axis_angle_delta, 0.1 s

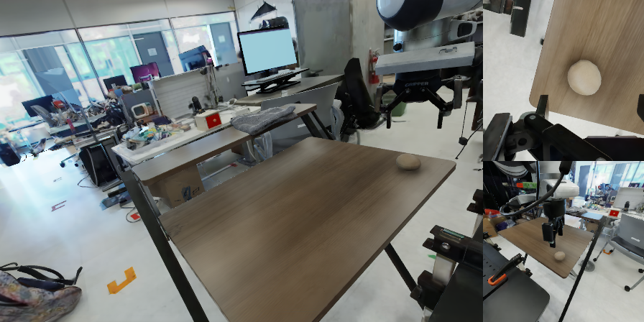R 509 -168 111, 2 -4 -100, 95 31 0, 88. Camera 285 416 341, 80 -45 -40, -56 -80 -21

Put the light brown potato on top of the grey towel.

position: 0.1 -0.1 -0.2; rotation: -0.62 -0.05 -0.78 0.1; gripper: 8.6
